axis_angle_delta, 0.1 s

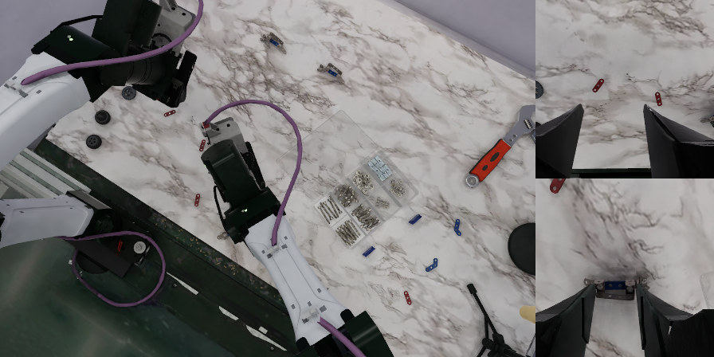R 237 123 32, 36 49 -79, 80 -59 0, 38. L 307 313 125, 46 1 -89, 2 -100 0, 57. Camera 149 -12 770, 15 10 -98, 52 -85 -1

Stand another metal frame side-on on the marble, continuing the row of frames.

right position: 0.3 0.4 1.9; rotation: 0.83 -0.56 0.00 1.9; gripper: 0.0
left position: 0.0 0.0 0.0; gripper: 5.8
